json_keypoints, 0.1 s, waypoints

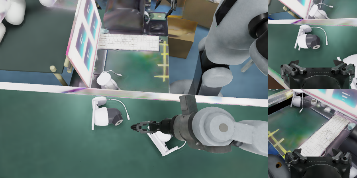R 301 -313 211, 51 41 -76, 68 -73 6, 91. L 382 424 301, 58 -19 -79, -81 -27 -53, 102. Camera 399 600 947, 3 -46 -89, -100 -7 0
{"right": {"points": [240.1, -361.9, 302.4, 263.8, -272.3, 208.1, 338.9, -353.9, 214.9]}, "left": {"points": [312.1, 446.7, 395.8, 332.7, 407.0, 268.8, 430.9, 440.4, 332.8]}}

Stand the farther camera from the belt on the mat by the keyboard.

{"right": {"points": [244.4, -361.7, 305.2, 262.3, -274.2, 207.9, 340.4, -352.0, 215.0]}, "left": {"points": [317.9, 438.9, 393.2, 336.2, 406.8, 263.8, 436.2, 429.2, 329.8]}}
